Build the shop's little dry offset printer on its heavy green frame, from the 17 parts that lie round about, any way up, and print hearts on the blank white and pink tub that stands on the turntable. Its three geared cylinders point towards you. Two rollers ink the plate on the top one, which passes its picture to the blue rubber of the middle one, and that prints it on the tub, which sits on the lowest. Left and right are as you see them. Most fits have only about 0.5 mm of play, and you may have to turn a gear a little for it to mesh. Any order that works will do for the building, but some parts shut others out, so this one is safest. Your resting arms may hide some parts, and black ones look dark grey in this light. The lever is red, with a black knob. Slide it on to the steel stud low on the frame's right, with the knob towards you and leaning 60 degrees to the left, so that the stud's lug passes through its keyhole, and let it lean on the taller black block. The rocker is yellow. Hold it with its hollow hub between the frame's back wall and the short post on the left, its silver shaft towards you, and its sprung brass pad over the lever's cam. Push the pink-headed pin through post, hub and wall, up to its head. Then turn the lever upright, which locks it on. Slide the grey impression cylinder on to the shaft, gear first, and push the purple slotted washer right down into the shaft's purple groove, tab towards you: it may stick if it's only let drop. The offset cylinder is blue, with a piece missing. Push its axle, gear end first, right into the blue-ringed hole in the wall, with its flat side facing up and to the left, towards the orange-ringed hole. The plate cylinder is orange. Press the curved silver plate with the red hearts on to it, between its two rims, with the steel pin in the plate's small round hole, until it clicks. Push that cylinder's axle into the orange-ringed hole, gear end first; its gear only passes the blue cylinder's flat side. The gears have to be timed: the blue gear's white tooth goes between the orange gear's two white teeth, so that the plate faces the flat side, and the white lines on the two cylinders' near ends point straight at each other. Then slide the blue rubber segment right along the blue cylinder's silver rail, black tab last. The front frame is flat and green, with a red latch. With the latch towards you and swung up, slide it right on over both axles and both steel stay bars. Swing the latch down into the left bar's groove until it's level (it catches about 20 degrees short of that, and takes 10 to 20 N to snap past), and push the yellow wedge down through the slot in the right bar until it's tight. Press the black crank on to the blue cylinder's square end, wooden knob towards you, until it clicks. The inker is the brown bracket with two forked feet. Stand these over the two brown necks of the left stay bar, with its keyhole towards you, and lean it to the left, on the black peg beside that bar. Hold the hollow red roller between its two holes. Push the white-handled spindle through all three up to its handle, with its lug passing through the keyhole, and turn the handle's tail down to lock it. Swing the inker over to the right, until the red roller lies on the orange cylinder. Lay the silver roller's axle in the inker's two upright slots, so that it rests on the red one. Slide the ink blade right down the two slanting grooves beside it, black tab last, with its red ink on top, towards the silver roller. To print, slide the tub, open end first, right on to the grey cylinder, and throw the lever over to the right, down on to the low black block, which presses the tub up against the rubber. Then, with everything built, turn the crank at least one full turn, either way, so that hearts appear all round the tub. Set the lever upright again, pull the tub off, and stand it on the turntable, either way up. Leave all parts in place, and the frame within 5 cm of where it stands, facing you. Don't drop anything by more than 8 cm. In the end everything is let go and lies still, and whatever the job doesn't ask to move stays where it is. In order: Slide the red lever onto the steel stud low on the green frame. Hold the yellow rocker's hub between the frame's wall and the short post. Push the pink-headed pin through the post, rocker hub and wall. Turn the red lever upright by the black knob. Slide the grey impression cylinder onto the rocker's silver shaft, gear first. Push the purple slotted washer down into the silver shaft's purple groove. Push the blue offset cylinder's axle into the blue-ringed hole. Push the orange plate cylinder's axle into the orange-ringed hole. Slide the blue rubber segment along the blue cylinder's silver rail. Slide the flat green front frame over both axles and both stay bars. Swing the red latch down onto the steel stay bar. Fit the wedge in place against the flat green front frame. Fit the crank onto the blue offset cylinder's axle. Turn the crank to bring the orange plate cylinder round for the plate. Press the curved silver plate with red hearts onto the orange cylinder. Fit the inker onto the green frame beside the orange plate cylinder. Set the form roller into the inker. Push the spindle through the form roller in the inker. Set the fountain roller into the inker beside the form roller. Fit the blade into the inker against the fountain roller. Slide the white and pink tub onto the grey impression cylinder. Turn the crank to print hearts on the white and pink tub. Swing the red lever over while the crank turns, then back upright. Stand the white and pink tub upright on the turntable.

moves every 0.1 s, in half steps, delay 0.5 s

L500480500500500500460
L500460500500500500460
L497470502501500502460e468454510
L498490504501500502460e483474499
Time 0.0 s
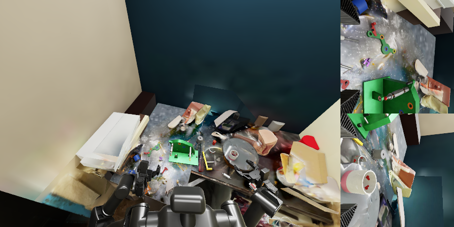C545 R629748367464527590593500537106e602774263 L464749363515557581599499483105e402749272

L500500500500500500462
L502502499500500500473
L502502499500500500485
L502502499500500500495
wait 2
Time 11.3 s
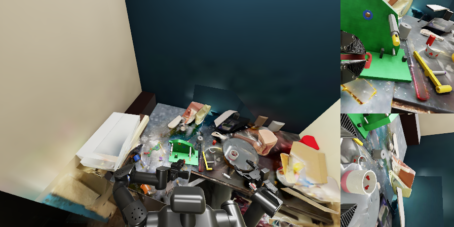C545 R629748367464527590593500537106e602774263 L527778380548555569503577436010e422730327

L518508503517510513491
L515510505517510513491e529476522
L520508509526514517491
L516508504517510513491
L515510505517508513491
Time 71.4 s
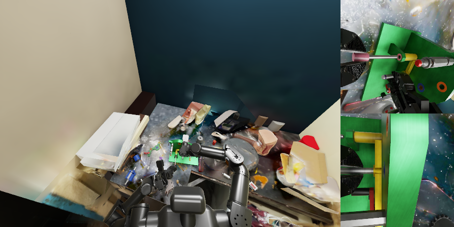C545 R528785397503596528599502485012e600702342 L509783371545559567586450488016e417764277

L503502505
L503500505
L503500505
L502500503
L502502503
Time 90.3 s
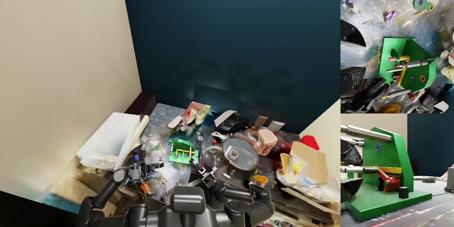C545 R543784388440501580500600499026e639735297 L482755363558567547581445479035e393732277

R502498503
R503498505
R503498505
R502498503
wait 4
R496500509
R490500515
R487500517
R488500514
R492500510
R493500509
R493500511
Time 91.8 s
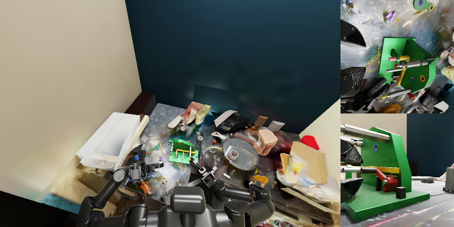C545 R542784390441501580500600500026e638736298 L482755363558567547581445479035e393732277

R490500511
R490500511
R492500510
R493500509
R492500507
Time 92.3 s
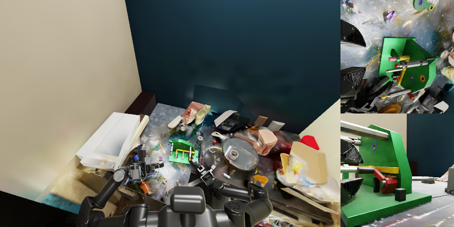C545 R540784393441501581500600500026e636737300 L482755363558567547581445479035e393732277

R492500507
R492500507
R493500509
R492500510
R491500508
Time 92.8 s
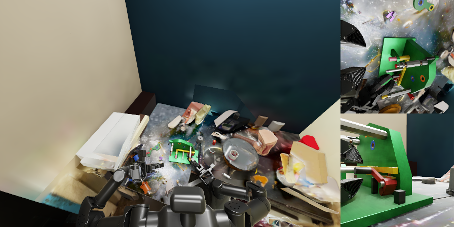C545 R539784395441500581500600500026e635738301 L482755363558567547581445479035e393732277

R492500507
R492500507
R494500506
R497500502501500502473
R498502501501500502473
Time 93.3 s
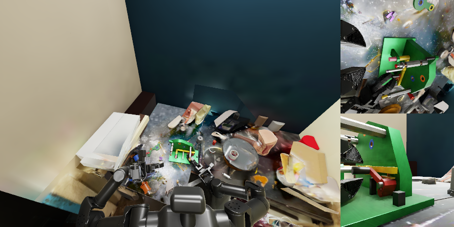C545 R537784397441500581500600500026e634739302 L482755363558567547581445479035e393732277

R498502501500500500481
R497502499498500501486
R497500499498500501486
R497500499500500500486
hold
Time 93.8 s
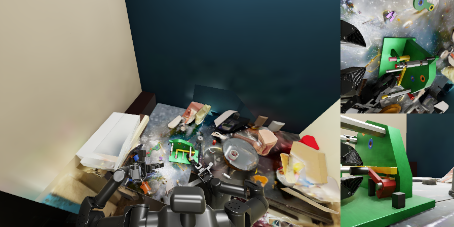C545 R537784398441500581500600500014e633739303 L482755363558567547581445479035e393732277

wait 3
R498502501
R499502503
R500500504
R500500504
R504498502
R505494501
R507488500
R510484501
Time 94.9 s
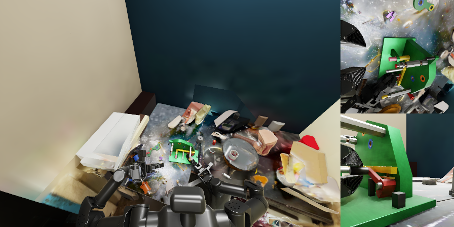C545 R537784398441499581500600500014e633739303 L482755363558567547581445479035e393732277

R512484504
R511482507
R513482506
R515482505
R519482505
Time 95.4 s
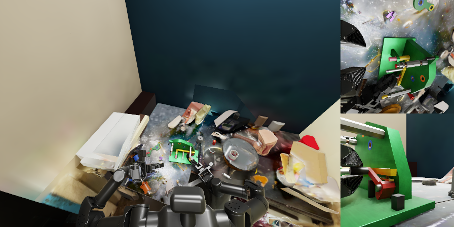C545 R537782398441500581500600500014e634738303 L482755363558567547581445479035e393732277

R519482505
R519484505
R519486505
R519488508
R517490506
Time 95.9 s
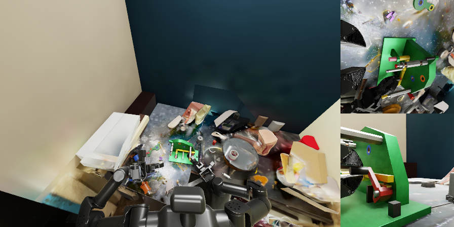C545 R539780398440500580499600499014e636736302 L482755363558567547581445479035e393732277

R519490508
R519492508
R519492508
R519494508
R520494507
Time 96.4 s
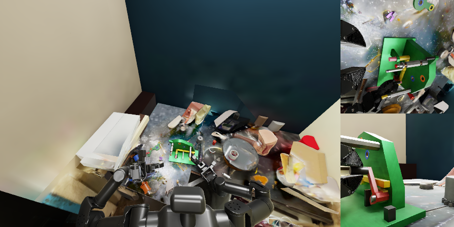C545 R542778397440500580499600499014e638734300 L482755363558567547581445479035e393732277

R519494508
R520496509
R520496509
R521496508
R523498507
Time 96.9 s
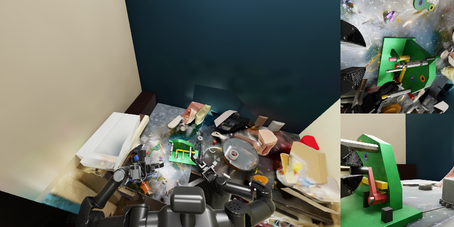C545 R544777397440500580499600499014e639733299 L482755363558567547581445479035e393732277

R524498509
R522498510
R520498509
R517500509
R515500510
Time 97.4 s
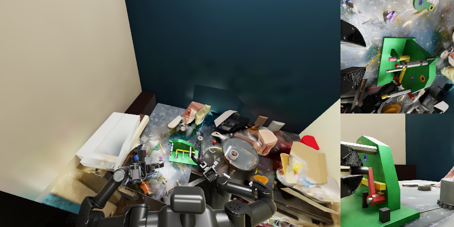C545 R545776397440500580499600500014e640731298 L482755363558567547581445479035e393732277

R515500510
R500500500500500500490
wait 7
R505500501
R508500502
R511500503500502500490
R514500503
R516500504501504497490
R516500504
R515500505
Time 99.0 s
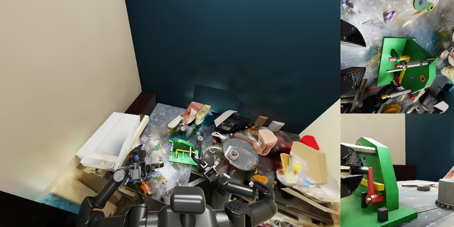C545 R546776396439499579499600500014e640731298 L482755363558567547581445479035e393732277

R513500506
R512500504
R510500506
R510500506
R510500506
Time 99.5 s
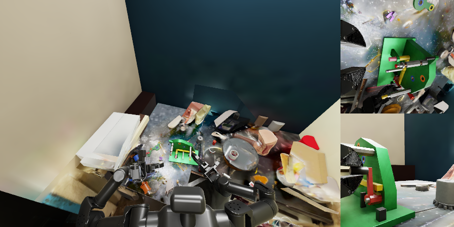C545 R548776396440500580499600500014e641730297 L482755363558567547581445479035e393732277

R510500506
R510500506
R509500507
R509500507
R510500506
R507500503
R503500501500500500490
hold
R504500502500500500522
R504500502500500500522
R503500501500500500519
R499498498500500500508
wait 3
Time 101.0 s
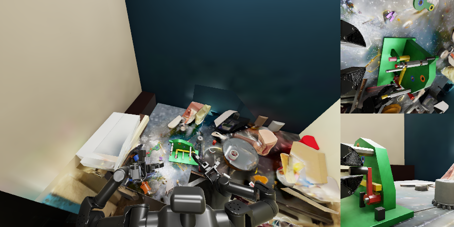C545 R549776397440500580499600500027e641730297 L482755363558567547581445479035e393732277

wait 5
R507500491
R514500480
R518502475
R514504477
R517490501499512491540
R522476522500524484540
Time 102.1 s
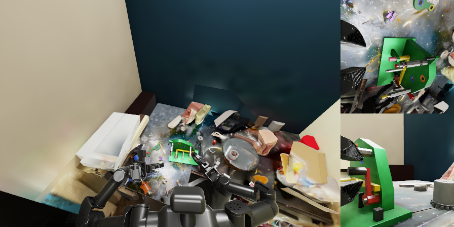C545 R549775396440500580499600500035e642729296 L482755363558567547581445479035e393732277

R513472522500524488531
R508476521500520496513
R503482521498518497500
R504486519500516496500
R504484519498516497500
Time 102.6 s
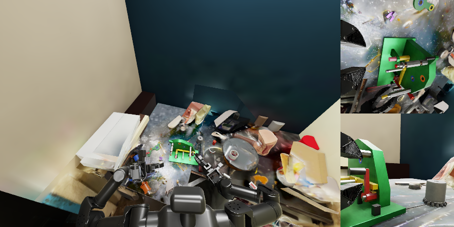C545 R554775395446503584504600499053e643727294 L482755363558567547581445479035e393732277

R506488522495520499500
R505484525496522500500
R500488516498514501500
R503490517497514502500
R512492523493522504500
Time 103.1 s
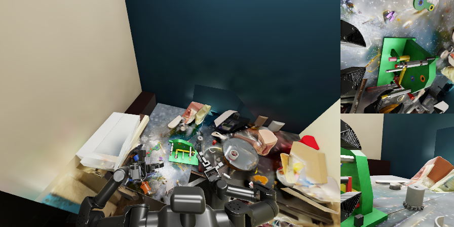C545 R559770401465509593511599495074e640731297 L482755363558567547581445479035e393732277

R505488525492522507500
R503490524491522508500
R506490526489524509500
R504490523492520510500
R508492525491520512500
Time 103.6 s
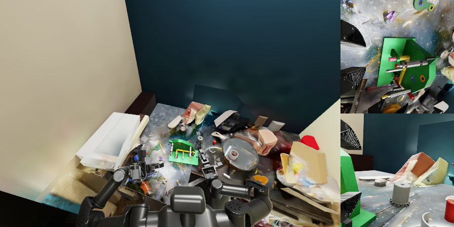C545 R562768406483513598509599488074e635735304 L482755363558567547581445479035e393732277

R511498526486522515500
R506492522489518513500
R507492524490518515500
R513498525485520518500
R511512514488516514500
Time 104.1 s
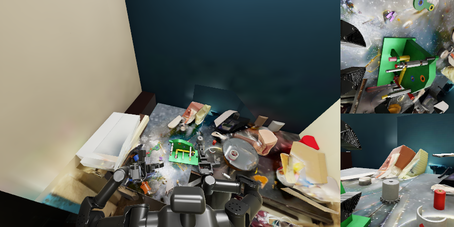C545 R565768412501523597498597477074e625742312 L482755363558567547581445479035e393732277

R512512516486516515500
R512512521481518523500
R509504518489514516500
R511504519489514516500
R511510522482516525500
